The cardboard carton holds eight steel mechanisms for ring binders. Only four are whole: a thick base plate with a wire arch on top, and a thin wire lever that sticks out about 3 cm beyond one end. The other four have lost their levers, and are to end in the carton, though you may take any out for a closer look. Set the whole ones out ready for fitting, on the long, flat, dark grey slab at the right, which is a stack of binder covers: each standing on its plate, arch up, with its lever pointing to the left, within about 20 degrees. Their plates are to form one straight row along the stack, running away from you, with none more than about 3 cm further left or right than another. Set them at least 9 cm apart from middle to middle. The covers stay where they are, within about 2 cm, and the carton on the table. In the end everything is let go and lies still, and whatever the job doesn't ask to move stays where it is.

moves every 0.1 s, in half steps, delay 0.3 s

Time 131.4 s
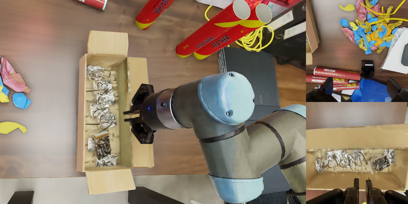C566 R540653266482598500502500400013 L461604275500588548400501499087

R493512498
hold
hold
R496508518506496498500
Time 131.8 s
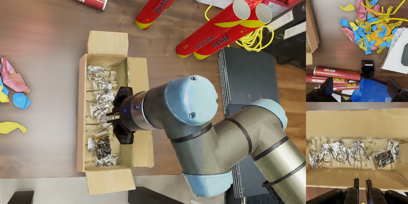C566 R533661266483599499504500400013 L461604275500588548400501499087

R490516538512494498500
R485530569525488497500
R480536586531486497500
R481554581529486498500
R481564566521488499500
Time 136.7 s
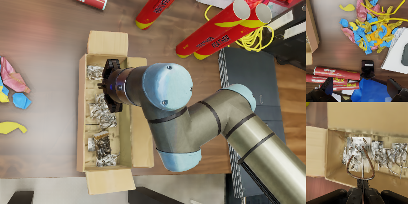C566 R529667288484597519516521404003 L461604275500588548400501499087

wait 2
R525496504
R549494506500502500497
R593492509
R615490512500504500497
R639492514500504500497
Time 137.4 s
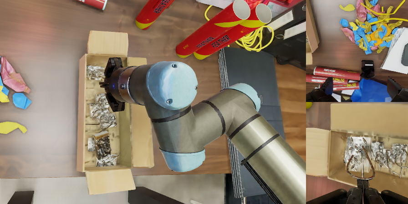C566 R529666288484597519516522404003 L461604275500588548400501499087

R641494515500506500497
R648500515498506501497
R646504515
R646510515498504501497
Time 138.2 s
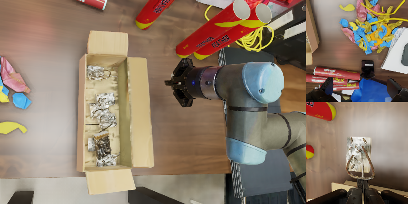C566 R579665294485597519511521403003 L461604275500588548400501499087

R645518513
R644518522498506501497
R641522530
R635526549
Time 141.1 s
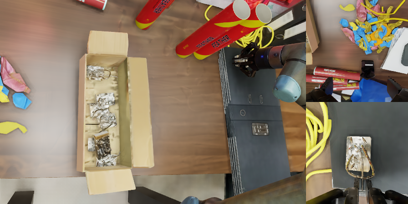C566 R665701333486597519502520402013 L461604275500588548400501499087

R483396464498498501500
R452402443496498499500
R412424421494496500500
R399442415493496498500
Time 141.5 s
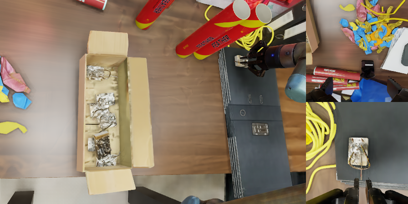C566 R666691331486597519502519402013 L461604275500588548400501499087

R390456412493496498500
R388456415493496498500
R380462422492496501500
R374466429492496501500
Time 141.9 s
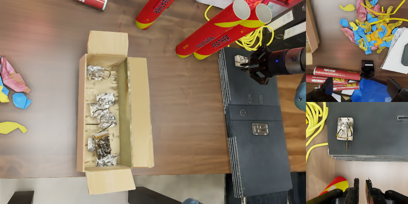C566 R651675316486598515504515401013 L461604275500588548400501499087

R368472441491496499500
R365476451491496499500
R359480464491496499500
R358484471491496499500
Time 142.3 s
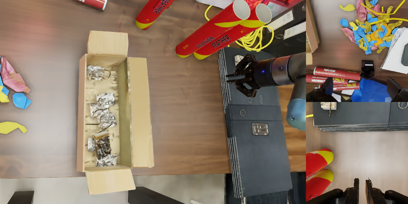C566 R629669302486599509507510401013 L461604275500588548400501499087

R356486478491496499500
R356488480491496499500
R355490480491496499500
R355488480490496497500
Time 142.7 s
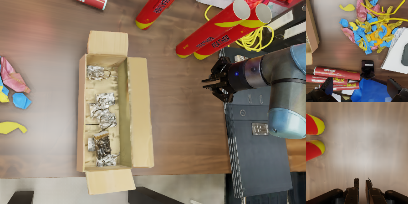C566 R603665295486599503509505401013 L461604275500588548400501499087

R355488480491496499500
R355490480491496499500
R355490480491496499500
R355490480490496497500
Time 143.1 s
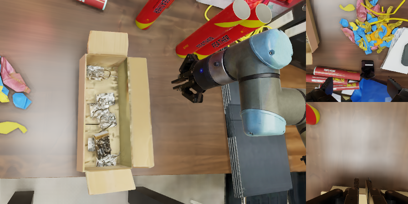C566 R577663292487599497512499401013 L461604275500588548400501499087

R356504480491496499500
R358520479491496499500
R385552482494496500500
R410572488
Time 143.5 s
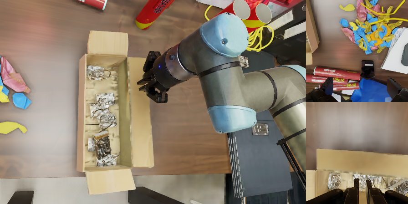C566 R551661288489599491515493401013 L461604275500588548400501499087

R450574492
R470558494
R491530499
R496514499
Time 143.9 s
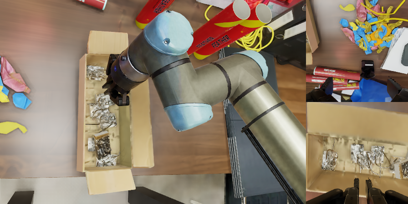C566 R531670285489599488517490402013 L461604275500588548400501499087

hold
hold
hold
R499522496497500503500
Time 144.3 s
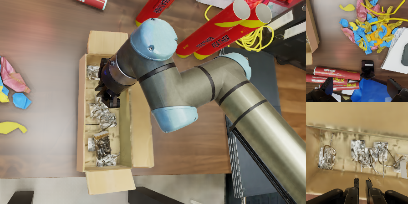C566 R528676285489599488517490402013 L461604275500588548400501499087

R496542495498500505500
R495564491496500508500
R495572491497500510500
R492574490498500507500
R490572491499500504500
R490564491
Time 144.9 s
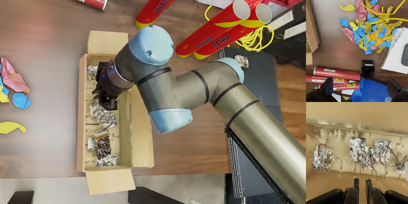C566 R528684284485598486517489402013 L461604275500588548400501499087

R490558491
R491544493
R494536494
R496528495
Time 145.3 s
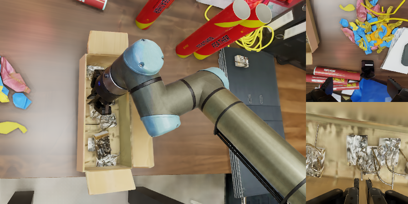C566 R526696282483597486517489402013 L461604275500588548400501499087

R496524495
R495514498
R497508499
R499504498500500500487
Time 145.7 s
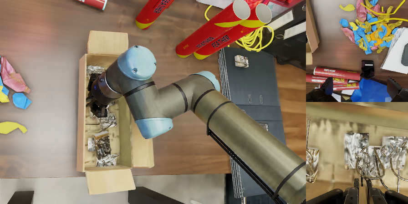C566 R525703281483597486517489402013 L461604275500588548400501499087

R499502498500500500487
R501502497500500500488
R501496497
hold
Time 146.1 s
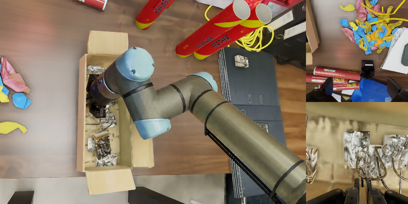C566 R524704281482597486518489402012 L461604275500588548400501499087

hold
hold
hold
hold
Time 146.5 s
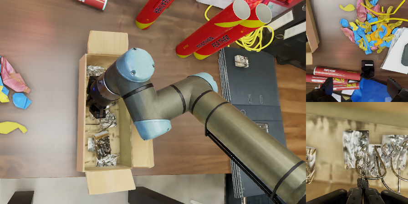C566 R524704280482597486517489402003 L461604275500588548400501499087

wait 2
R500488506
R501476515
R502460518
R504452518
R505438513
R503428509
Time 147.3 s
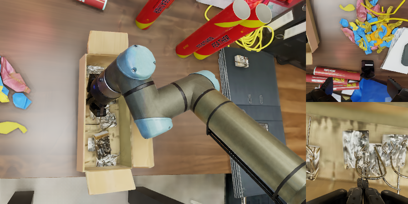C566 R524701282482597486518489402003 L461604275500588548400501499087

R506414504
R507406502
R510398498
R511396496
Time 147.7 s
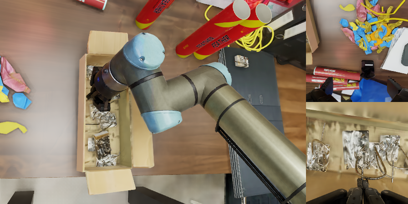C566 R525689284482597486518489402003 L461604275500588548400501499087

R511414494
R509434497
R506468498
R504486501
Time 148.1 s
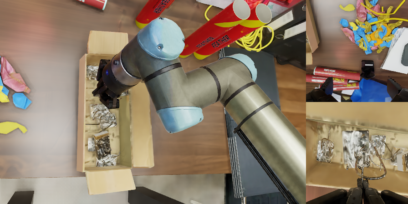C566 R526673283482597486518489402003 L461604275500588548400501499087

hold
hold
R527500505
R551498507
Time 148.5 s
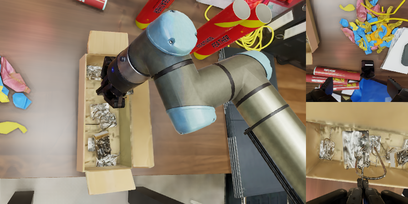C566 R527665283482597486518489402003 L461604275500588548400501499087

R595494515497502499497
R617492517
R642492523499504498497
R646496522
R651500522499504498497
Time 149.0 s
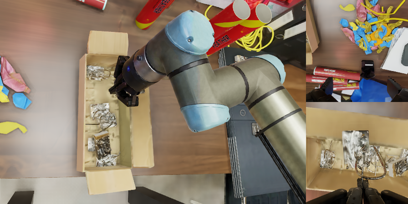C566 R538664284483597485517488402003 L461604275500588548400501499087

R649504523
R649510523497504499497
R649514523
R649518523497504499497
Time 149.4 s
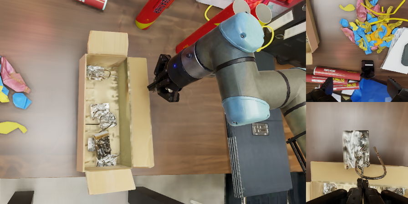C566 R562663288483598486515488402003 L461604275500588548400501499087

R649518523
R649520523499504498497
R648522521499504498497
R648524521
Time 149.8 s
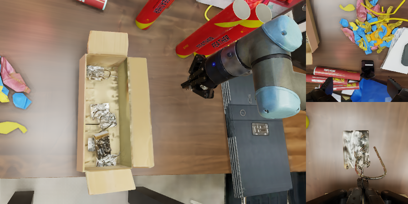C566 R592665293483597485513487402003 L461604275500588548400501499087

R649526523497504499497
R647530525
R647534525
R644542522500502500497
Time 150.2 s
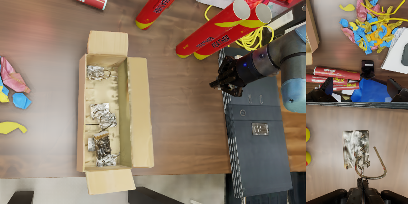C566 R619669297484598485511487401003 L461604275500588548400501499087

R642546523
R631558521500504500497
R620568520
R577586513
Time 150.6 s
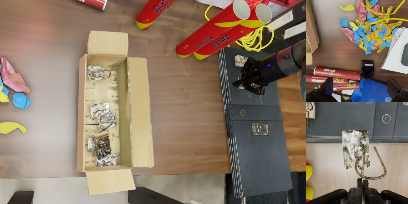C566 R646675301484598485509486401003 L461604275500588548400501499087

R541596507
R508584499
R504562499
R499540498
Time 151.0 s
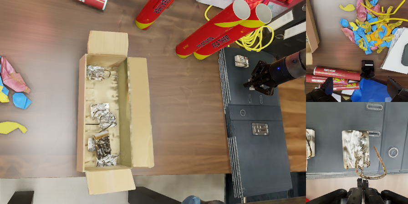C566 R664686304484598485507486401003 L461604275500588548400501499087

R499534498
R499520498
R500512500
R500504500498500501514
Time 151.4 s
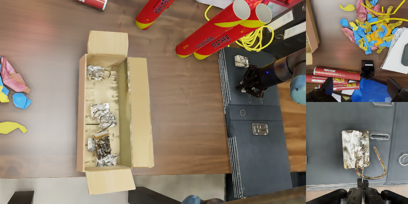C566 R665699305484598485508486401003 L461604275500588548400501499087

R500504500498500501510
R500502500498500501510
hold
hold
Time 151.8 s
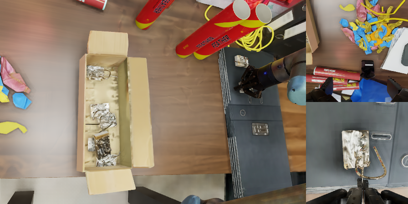C566 R665700304484598485508486401009 L461604275500588548400501499087

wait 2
R503484501
R506464504
R510430509
R513410512
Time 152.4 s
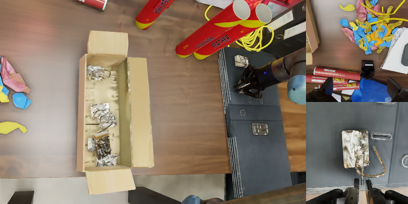C566 R665701304484597484508485401013 L461604275500588548400501499087

R478396499
R442396487
R399414473
R381436466502498499500
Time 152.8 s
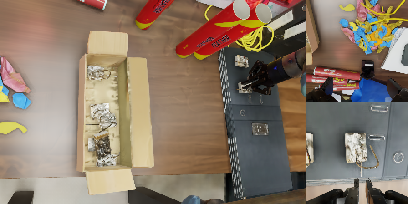C566 R666689306484597484508485401013 L461604275500588548400501499087

R369452460
R368454458
R366460459
R366466459500498500500
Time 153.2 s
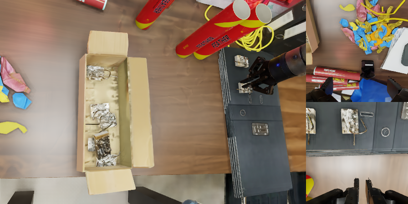C566 R649674301484597484508485401013 L461604275500588548400501499087

R364474460
R364478460
R362482459500498500500
R362484459
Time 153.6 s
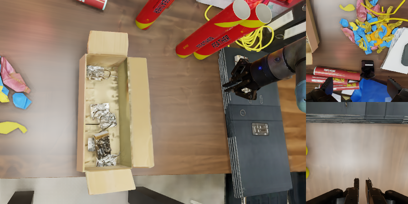C566 R625667294485598484509486401013 L461604275500588548400501499087

R362486459502496499500
R362488460
R362488460
R362488460
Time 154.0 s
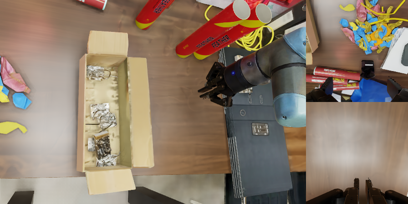C566 R603664288485598484510486402013 L461604275500588548400501499087

R360484461
R361484463500498500500
R361486463
R363488462500496500500
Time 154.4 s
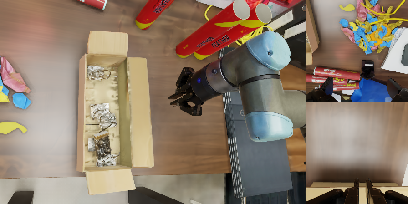C566 R574662280485598485511486402013 L461604275500588548400501499087

R365504462
R365520462
R392552471
R416570479
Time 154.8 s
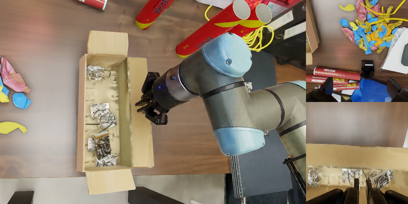C566 R549660273486598484513486402013 L461604275500588548400501499087

R455570488
R473556491
R492528496
R497514497
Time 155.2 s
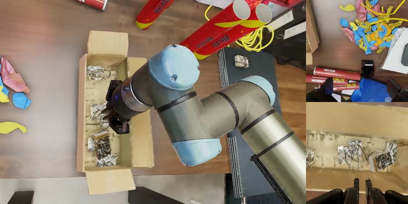C566 R530669268486598485513486402013 L461604275500588548400501499087

hold
hold
R496522495
R493546492
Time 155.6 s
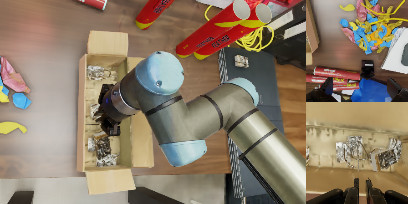C566 R528674267486598484513486402013 L461604275500588548400501499087

R489570487
R489576487500498500500
R489574487
R490568489
R493554492
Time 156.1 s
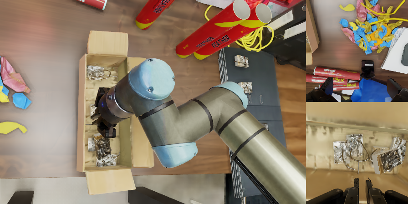C566 R527682266486598485513486402013 L461604275500588548400501499087

R495542493
R496530499
R494528502
R495526504
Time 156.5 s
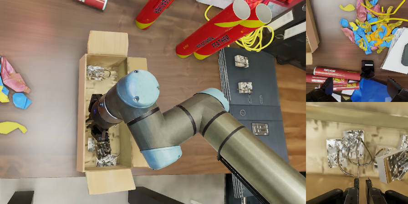C566 R525693264486598484514486402013 L461604275500588548400501499087

R495526504
R496524501
R496524499
R499516496
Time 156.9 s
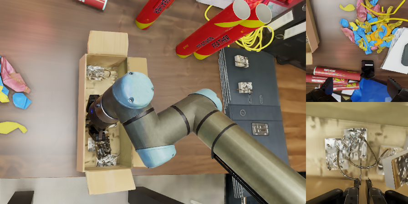C566 R524699265486598484514486402013 L461604275500588548400501499087

R499508498
R499502498500500500487
R500500500500500500487
R500500500500500500488
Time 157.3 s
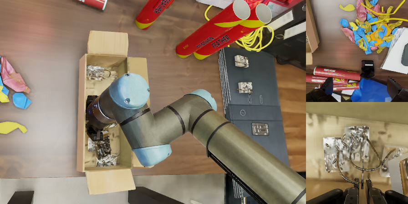C566 R524702265486598484514486402013 L461604275500588548400501499087

hold
hold
hold
R503488501
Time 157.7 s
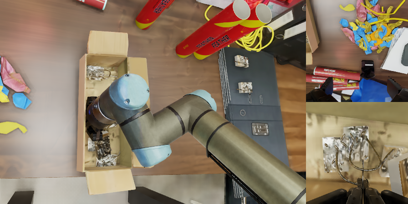C566 R524702264486598484514486402003 L461604275500588548400501499087

R504476501
R507456502
R507448502
R505432502
R503426501
R503412501
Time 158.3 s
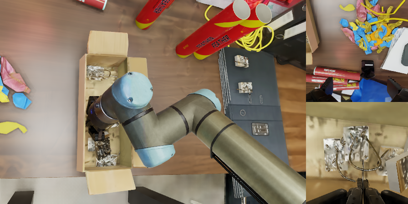C566 R525698264486598484514486402003 L461604275500588548400501499087

R503406503
R505396502
R507394502
R506410500
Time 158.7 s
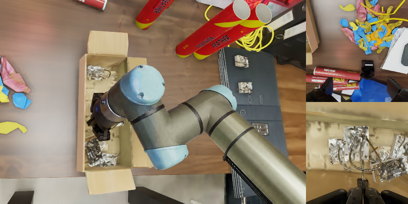C566 R525684264486598484514486402003 L461604275500588548400501499087

R504430501
R503464501
R503484501
hold
